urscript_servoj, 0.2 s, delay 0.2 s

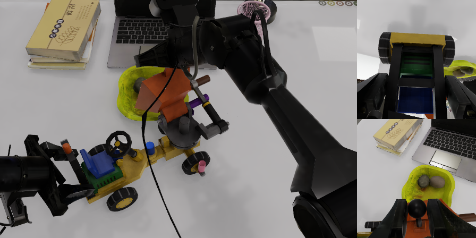R joints 25 115 -115 11 46 3, 487 -16 231, 55 44 -71, 45 -87 -18, 22. L joints -3 92 -46 -63 47 -78, 307 147 109, 36 -63 -69, 87 49 0, 66. Camera 6 -37 726, 56 -1 -83, -1 -100 0
servoj([0.4352, 2.0064, -2.0120, 0.1904, 0.7993, 0.0484]) # right
rq_move(191) # right
servoj([-0.0449, 1.6000, -0.8073, -1.1061, 0.8254, -1.3608]) # left
rq_move(68) # left

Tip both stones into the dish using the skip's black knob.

servoj([0.4400, 2.0425, -2.0753, 0.1801, 0.8514, 0.0529]) # right
rq_move(222) # right
rq_move(86) # left
